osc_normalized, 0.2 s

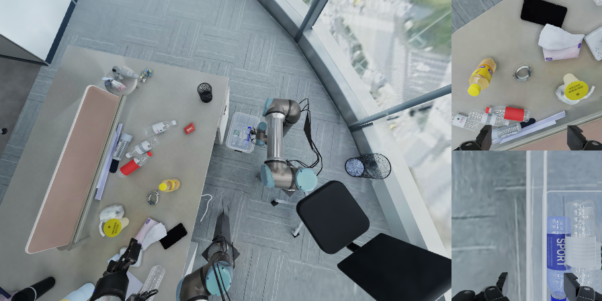R 355 -544 -550, 0 0 -100, 87 49 0, 68. L 373 370 430, 48 1 -88, -3 100 0, 87. Camera 304 -52 994, 10 -11 -99, -72 -69 0

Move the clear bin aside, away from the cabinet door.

[0.002, 0.003, 0.003, 0.000, 0.000, 0.000, -0.54, 0.000, 0.000, 0.000, 0.000, 0.000, 0.000, -1.00]
